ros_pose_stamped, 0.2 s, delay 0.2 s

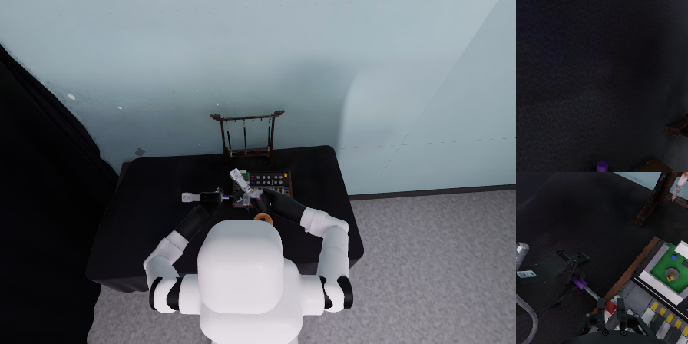R 537 88 79, 57 48 -67, 64 -77 0, 15. L 541 163 39, 54 -4 -84, 84 0 54, 13. Camera -148 -30 1257, 57 1 -82, -1 -100 -1
right_pose: {position: {x: 0.5373, y: 0.0880, z: 0.0786}, orientation: {x: -0.858, y: -0.311, z: -0.383, w: 0.142}}
right_gripper: {position: 0.0153}
left_pose: {position: {x: 0.5406, y: 0.1628, z: 0.0388}, orientation: {x: 0.684, y: 0.674, z: 0.183, w: 0.211}}
left_gripper: {position: 0.0127}

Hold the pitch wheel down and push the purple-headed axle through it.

right_pose: {position: {x: 0.5363, y: 0.0880, z: 0.0760}, orientation: {x: -0.859, y: -0.311, z: -0.381, w: 0.141}}
right_gripper: {position: 0.0088}
left_pose: {position: {x: 0.5379, y: 0.1607, z: 0.0380}, orientation: {x: 0.685, y: 0.674, z: 0.179, w: 0.210}}
left_gripper: {position: 0.0000}
